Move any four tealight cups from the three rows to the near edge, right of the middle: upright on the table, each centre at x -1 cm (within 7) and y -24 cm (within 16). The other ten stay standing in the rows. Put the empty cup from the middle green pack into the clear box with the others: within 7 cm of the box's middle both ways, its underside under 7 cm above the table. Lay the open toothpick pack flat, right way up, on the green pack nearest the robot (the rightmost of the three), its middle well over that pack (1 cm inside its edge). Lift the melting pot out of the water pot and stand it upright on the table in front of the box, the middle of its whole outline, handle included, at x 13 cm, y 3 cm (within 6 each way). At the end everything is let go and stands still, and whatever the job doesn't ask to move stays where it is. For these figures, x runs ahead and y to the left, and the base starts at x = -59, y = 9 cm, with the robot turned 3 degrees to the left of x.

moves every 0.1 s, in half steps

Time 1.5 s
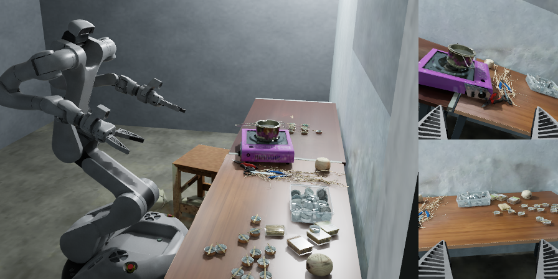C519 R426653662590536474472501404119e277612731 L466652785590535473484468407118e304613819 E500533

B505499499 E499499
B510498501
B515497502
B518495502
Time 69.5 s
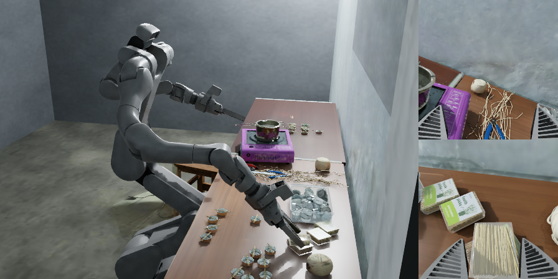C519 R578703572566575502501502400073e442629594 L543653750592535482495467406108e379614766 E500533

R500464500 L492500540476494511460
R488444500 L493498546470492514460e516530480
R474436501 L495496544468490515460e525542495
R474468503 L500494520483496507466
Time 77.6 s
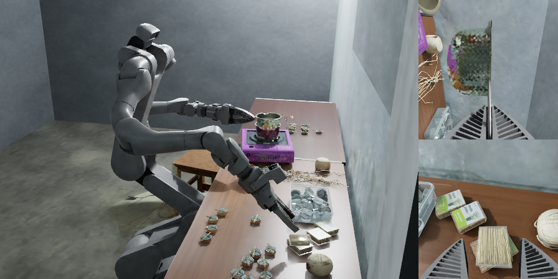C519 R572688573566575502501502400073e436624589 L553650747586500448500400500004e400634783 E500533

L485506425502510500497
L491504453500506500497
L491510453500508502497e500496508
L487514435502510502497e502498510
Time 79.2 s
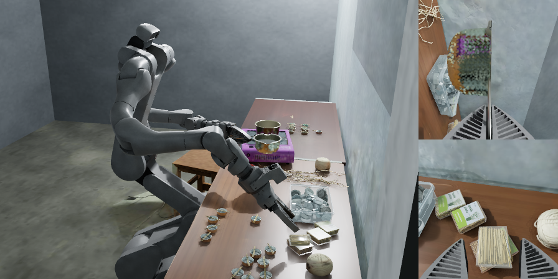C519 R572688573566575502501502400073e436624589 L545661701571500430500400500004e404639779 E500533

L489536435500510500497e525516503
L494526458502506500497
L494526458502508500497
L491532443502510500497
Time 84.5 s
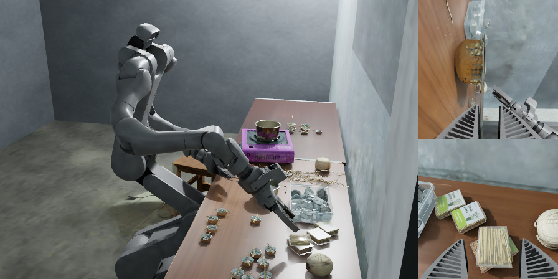C519 R572688573566575502501502400073e436624589 L525691684554501416500400498026e417643787 E500533

L485456525
L487472517
L493490505
hold
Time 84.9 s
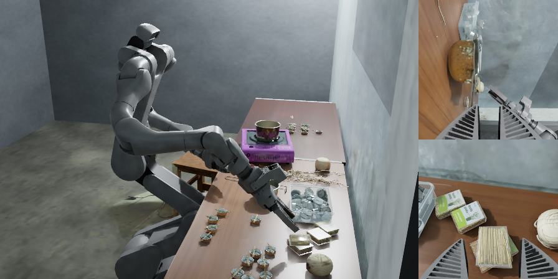C519 R572688573566575502501502400073e436624589 L523687686554501416500400498026e414641789 E500533

L500496502
hold
hold
hold
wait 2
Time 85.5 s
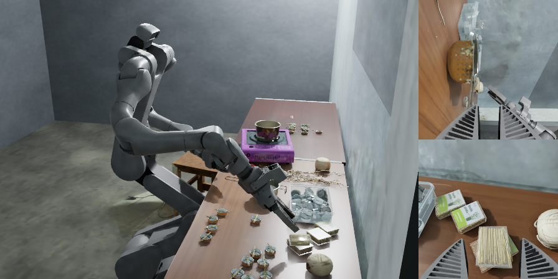C519 R572688573566575502501502400073e436624589 L523687686554501416500400499026e414641789 E500533

hold
hold
hold
hold
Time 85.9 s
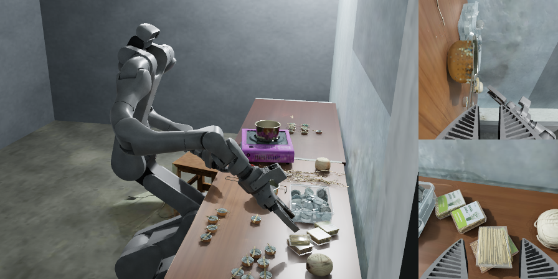C519 R572688573566575502501502400073e436624589 L523687686554501416500400499026e414641789 E500533

hold
hold
hold
hold
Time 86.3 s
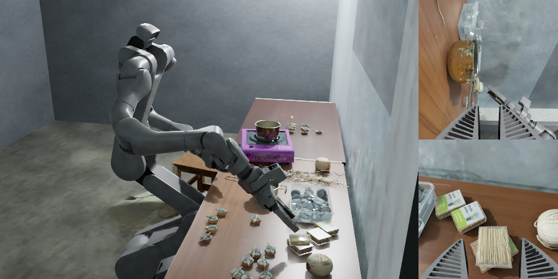C519 R572688573566575502501502400073e436624589 L523687686554501416500400499026e414641789 E500533

hold
hold
hold
hold
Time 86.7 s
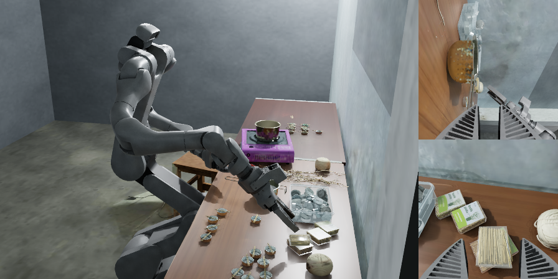C519 R572688573566575502501502400073e436624589 L523687686554501416500400499026e414641789 E500533

done
